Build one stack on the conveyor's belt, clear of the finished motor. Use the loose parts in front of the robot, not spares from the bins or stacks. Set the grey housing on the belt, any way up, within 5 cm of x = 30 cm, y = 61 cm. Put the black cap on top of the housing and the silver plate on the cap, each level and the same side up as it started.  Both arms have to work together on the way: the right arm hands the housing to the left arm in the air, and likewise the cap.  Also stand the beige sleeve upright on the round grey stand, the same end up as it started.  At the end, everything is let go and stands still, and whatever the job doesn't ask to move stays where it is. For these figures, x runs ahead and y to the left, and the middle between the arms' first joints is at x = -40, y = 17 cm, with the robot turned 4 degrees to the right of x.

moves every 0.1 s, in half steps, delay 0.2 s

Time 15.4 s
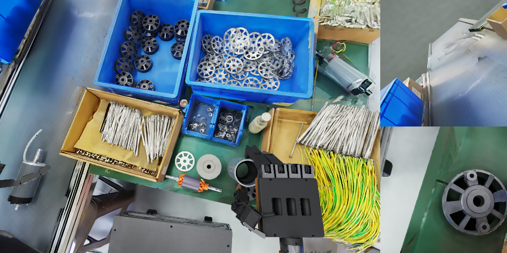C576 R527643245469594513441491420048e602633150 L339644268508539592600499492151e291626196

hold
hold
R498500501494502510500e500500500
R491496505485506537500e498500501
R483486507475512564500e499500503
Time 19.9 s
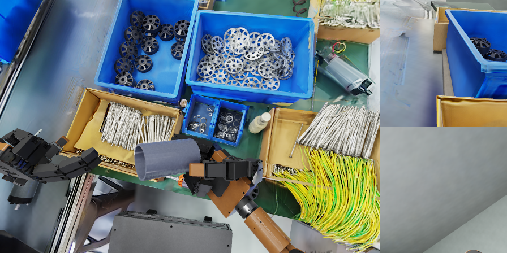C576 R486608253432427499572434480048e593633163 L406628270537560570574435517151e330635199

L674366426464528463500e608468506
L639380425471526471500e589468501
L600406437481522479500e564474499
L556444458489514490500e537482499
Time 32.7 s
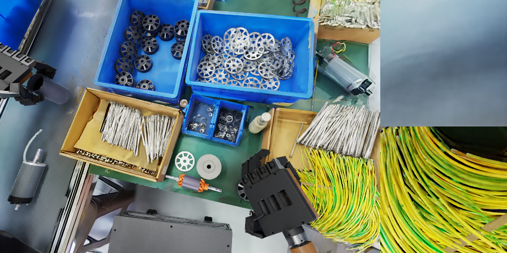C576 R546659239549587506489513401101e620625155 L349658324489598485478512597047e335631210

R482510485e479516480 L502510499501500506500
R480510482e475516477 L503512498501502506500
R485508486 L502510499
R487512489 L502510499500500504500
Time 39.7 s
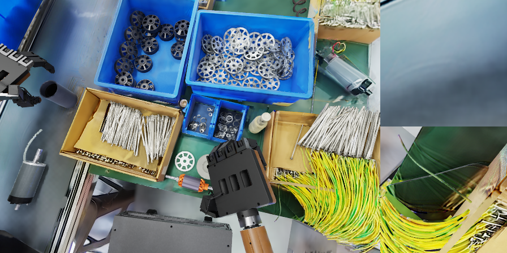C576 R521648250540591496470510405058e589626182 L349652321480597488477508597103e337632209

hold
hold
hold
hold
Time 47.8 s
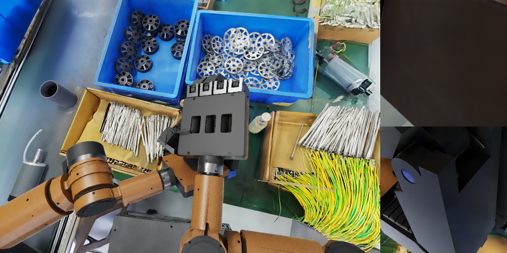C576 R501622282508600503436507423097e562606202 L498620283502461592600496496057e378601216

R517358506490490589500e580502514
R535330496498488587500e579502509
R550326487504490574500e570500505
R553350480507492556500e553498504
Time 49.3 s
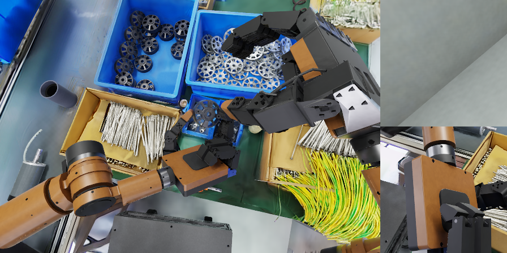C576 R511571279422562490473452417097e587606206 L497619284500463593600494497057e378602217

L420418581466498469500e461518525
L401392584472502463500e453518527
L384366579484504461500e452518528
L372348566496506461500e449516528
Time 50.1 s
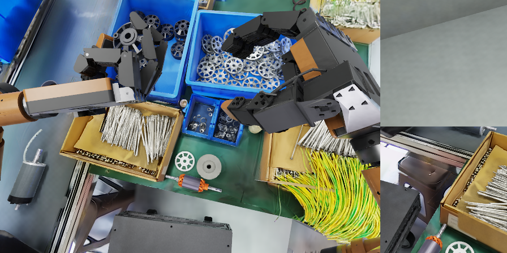C576 R511571279422562490473452417097e587606206 L456572310498490599586449496057e361608227

L477478500504502495500e492502502
L496498500
hold
hold
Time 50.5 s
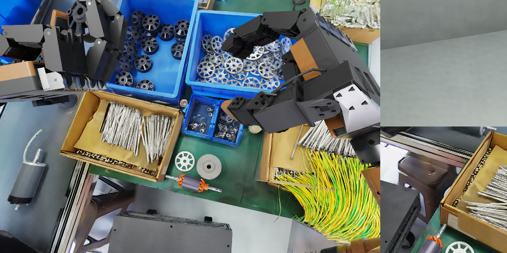C576 R511571279422562490473452417097e587606206 L446561310500484599582444491057e357609228

hold
L489514509500498500500e498506497
L457550534497492502500e487522486
L414600559493486504500e476542475
L371644573490480506500e465558460
L333678575488474507500e455566447
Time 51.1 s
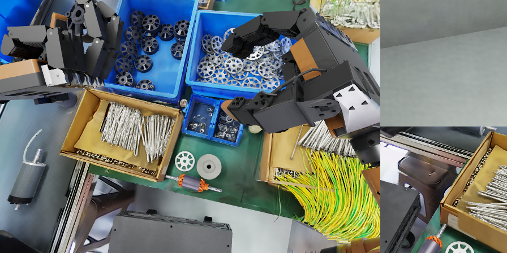C576 R511571279422562490473452417097e587606206 L439569316496485599583444495057e355612226

L299702560488470512500e445570437
L276708534489470516500e440568429
L266696507491470517500e438560425
L272674483492472518500e439550427
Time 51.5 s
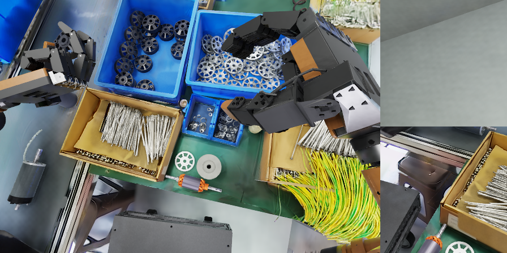C576 R511571279422562490473452417097e587606206 L407602329480490598585449512057e347624217

L300640467494476517500e445538435
L343598465496482514500e457526446
L406556474496488509500e475514469
L465522488498496504500e490506487
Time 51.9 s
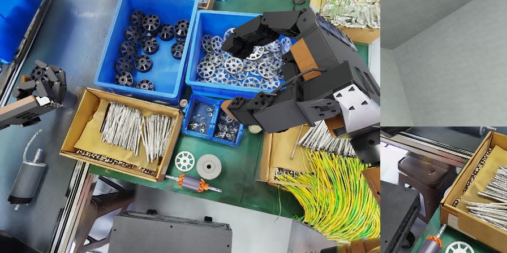C576 R511571279422562490473452417097e587606206 L356640326461490592587463533058e333635201

L494504497
hold
hold
hold
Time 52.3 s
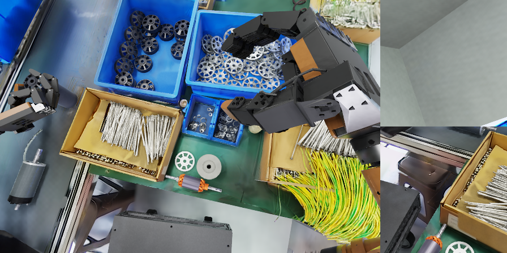C576 R511571279422562490473452417097e587606206 L348645323459490591587466536058e331637198

R508516509500504496500e507504496
R528564532500514484500e517514485
R555624554499526470500e529528471
R580670557500532456500e540536461
R596696546502530443500e548538451
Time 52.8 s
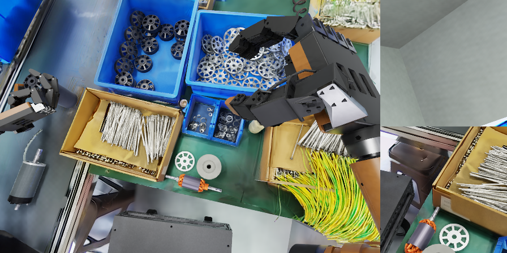C576 R514577282425566494466454418097e588607205 L348645323459490591587466536058e331637198

R602702524505524437500e549538446
R598688501507516436500e547532445
R585668483507506440500e541526448
R560624476503500454500e532518460
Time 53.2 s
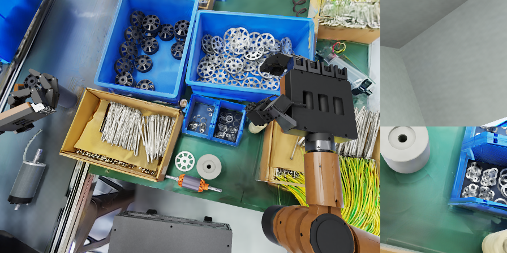C576 R536621292462592511432481429097e598616194 L348645323459490591587466536058e331637198

R537578481502500471500e518510476
R514528492501498490500e508504490
R503506498
hold
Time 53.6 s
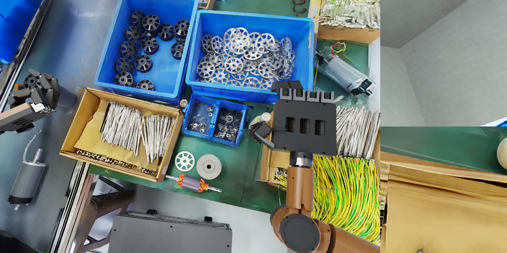C576 R547643289489598515429503429097e604619186 L348645323459490591587466536058e331637198

hold
hold
R501510502500500500460 L499510503
R502518503500500500460 L500518504
R503520501499500498491 L501518506
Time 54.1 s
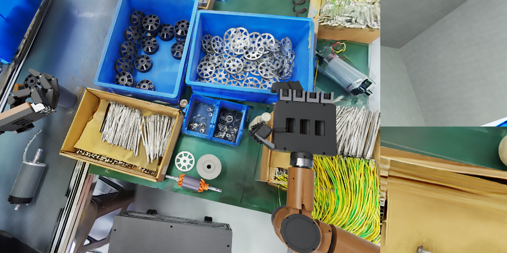C576 R547644288490598515430503429077e605619186 L348645323459490591587466536058e331637198

R503516501499500498492 L500516504
R500514500 L501514502
R500514500 L500514500
R500514500 L500514500
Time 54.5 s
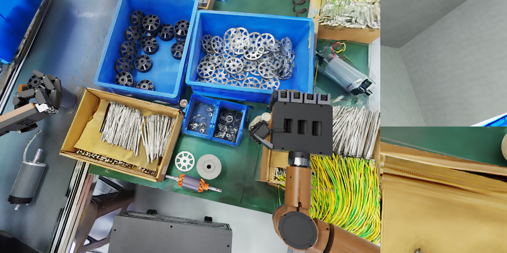C576 R548648289490599514430503429049e605620185 L348649324459490591587466536058e331636199

R500512500 L500512500
R500512500 L501510502e491502496
R500510500 L501510502e491502496
R500508500 L500510500
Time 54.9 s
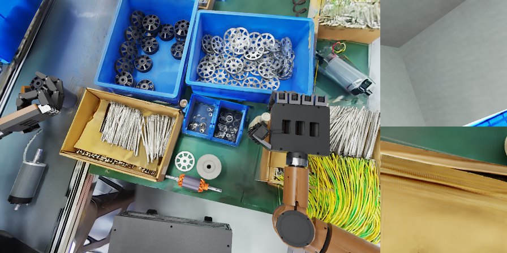C576 R548650289490599514430503429049e604620185 L348651324459490591587466536058e331636198

R500506500 L500508500
R500506500 L500506500
R500508500 L500506500
R499508498 L502506499
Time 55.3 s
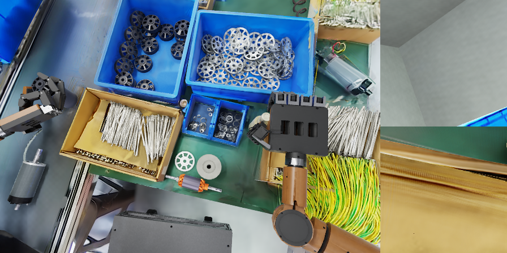C576 R548652289490599514430503429049e604620185 L348653325459490591587466536058e330636198

R499506498 L502506499
R500504500 L500506500
R500504500 L500504500
R500504500 L500504500
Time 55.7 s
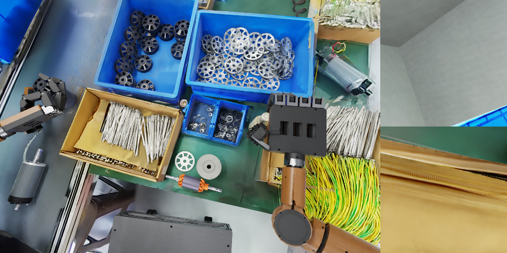C576 R548653289490599514430503429049e604620184 L348654324459490591587466536058e330636198

R500506500 L500504500
R500506500 L500504500
R500504500 L500506500
R500504500 L500506500
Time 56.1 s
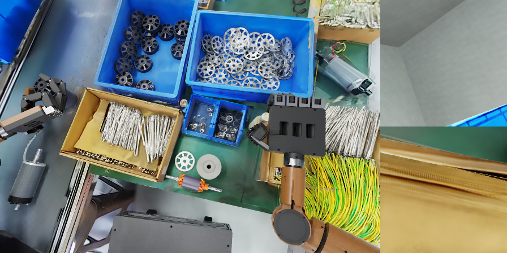C576 R548654289490599514430503429049e604621184 L348655324459490591587466536058e330636198

R500506500 L500506500
R500506500 L500506500
R500504500 L500506500
hold
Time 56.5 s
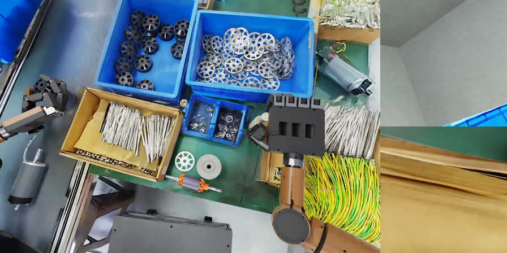C576 R548655289490599514430503429049e604621184 L348656324459490591587466536057e330636198

hold
hold
hold
R499500498500500500464 L500502500500500500532
R500500500500500500464 L500502500500500500532
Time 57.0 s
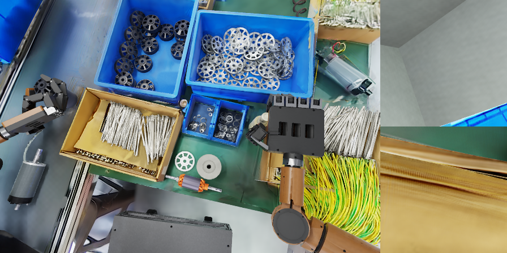C576 R548656289490599514430503429049e604621184 L348656325459490591587466536057e330636198

R500500500500500500495 L502500499500500500511
hold
hold
hold
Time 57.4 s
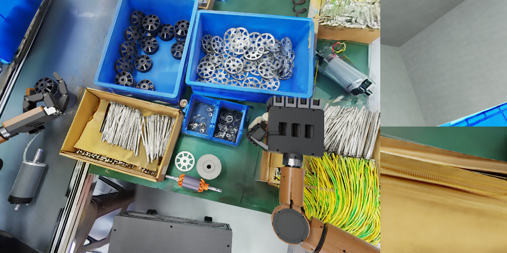C576 R548656289490599514430503429015e604621184 L348657324459490591587466536089e330636198

hold
R500488500 L500488500
R500476500 L500476500
R500472500 L500472500
R500472500 L500472500
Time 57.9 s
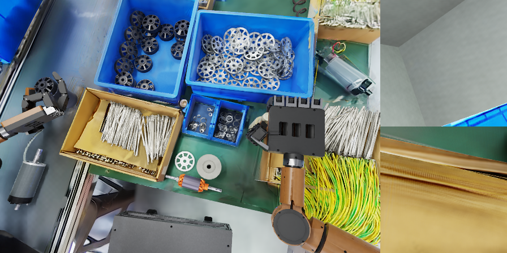C576 R548654289491599514430503429015e604621184 L348655324459490591587466536089e330636198

R500472500 L500472500
R500472500 L498472501
R501472502 L498472501
R501472502 L500472500
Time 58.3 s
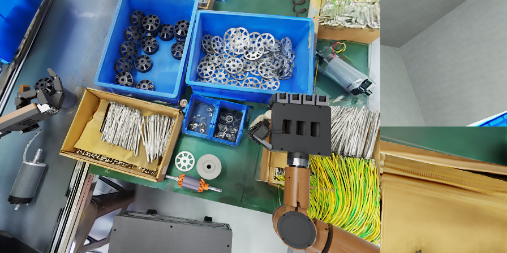C576 R548648289491599514430503429015e605620185 L348649324459490591587466536089e329636198

R500472500 L500472500
R498472501 L500472500
R498472501 L500472500
R500470500 L500472500
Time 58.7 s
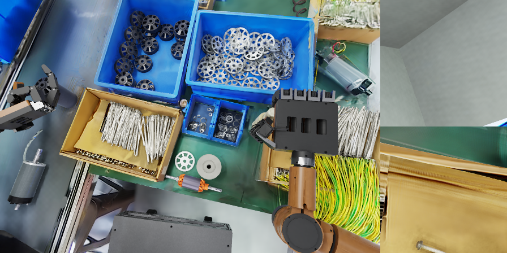C576 R548642289491599514430503429015e605619186 L348643324459490591587466536089e329636199

R500472500 L500472500
R500472500 L500470500e484498500
R500472500 L500472500e482498501
R498472501 L500474500
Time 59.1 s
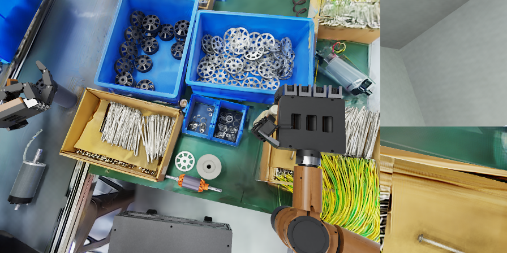C576 R548636289491599514430503429015e605618188 L348637324459490591587466536089e328636200

R498484501 L500484500
R500496500 L500496500
hold
hold
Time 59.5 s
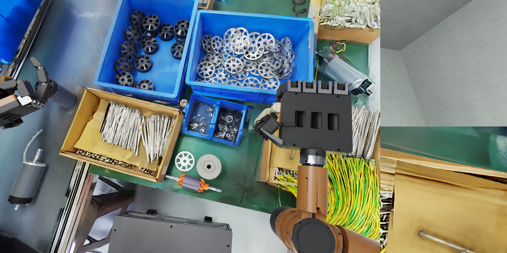C576 R548632289490599514430503429015e605617189 L348633324459490591587466536089e326635200

L522486506500500496500e510498506
L581450520500502479500e533492520
L652400529500508461500e560482539
L705350521497516448500e581470552
L735310502496522442500e592458555
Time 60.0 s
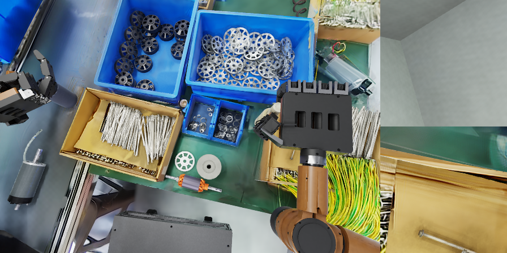C576 R548632289490599514430503429015e605617189 L360625327459496591583456535089e331634203

L737288473497526444500e590450551
L704300445497528451500e578450542
L660330437497528460500e563454533
L592398455499518478500e537470520
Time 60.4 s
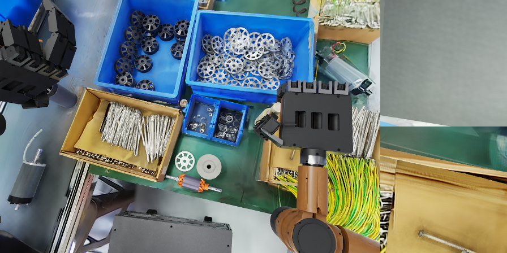C576 R548632289490599514430503429015e605617189 L408586325477514596562426526089e348626214

L536458482500506493500e514488508
L507492496
hold
hold
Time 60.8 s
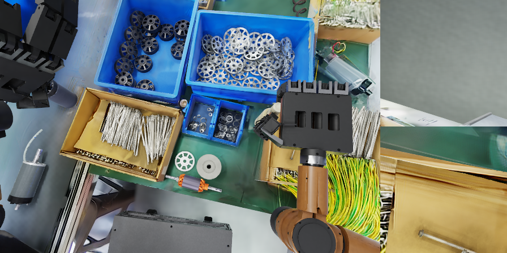C576 R548632289490599514430503429015e605617189 L425567318489518598554418521089e356620218

hold
L506504499497502499500e501498502
L524516498489504497500e503498501
L549534492479506496500e504496500
L572552484470510497500e506496499
L592570474463512496500e508494498
